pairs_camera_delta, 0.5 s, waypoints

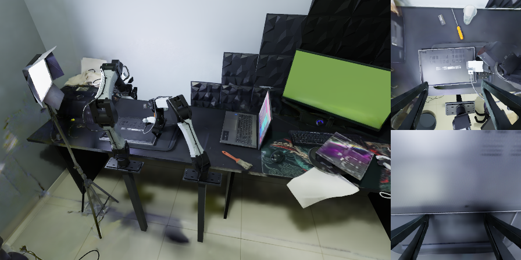R -240 11 1447, -9 73 68, 14 -66 73, 98. L -402 -196 1276, 10 43 90, 98 10 -16, 98. Camera 959, 0 -77 -64

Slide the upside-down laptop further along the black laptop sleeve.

R: position x=+23 y=-7 z=-14 rotation rx=-0.1 ry=-0.8 rz=+1.6 grip=+1 | L: position x=-42 y=+18 z=+30 rotation rx=-0.5 ry=+3.4 rz=-1.1
